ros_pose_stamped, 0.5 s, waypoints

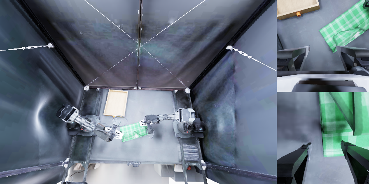R 31 -101 22, -2 -1 -100, -25 97 -1, 48. L -77 171 203, 31 -10 -95, -33 -95 0, 62. Camera -213 11 1245, 44 -2 -90, 2 -100 3
right_pose: {position: {x: 0.0310, y: -0.1008, z: 0.0220}, orientation: {x: 0.126, y: -0.992, z: 0.005, w: 0.010}}
right_gripper: {position: 0.0480}
left_pose: {position: {x: -0.0769, y: 0.1705, z: 0.2025}, orientation: {x: 0.973, y: -0.163, z: 0.162, w: 0.026}}
left_gripper: {position: 0.0617}

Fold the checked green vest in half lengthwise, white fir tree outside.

right_pose: {position: {x: 0.0310, y: -0.1008, z: 0.0147}, orientation: {x: 0.127, y: -0.992, z: 0.004, w: 0.011}}
right_gripper: {position: 0.0479}
left_pose: {position: {x: -0.0767, y: 0.1704, z: 0.2024}, orientation: {x: 0.973, y: -0.164, z: 0.162, w: 0.027}}
left_gripper: {position: 0.0623}
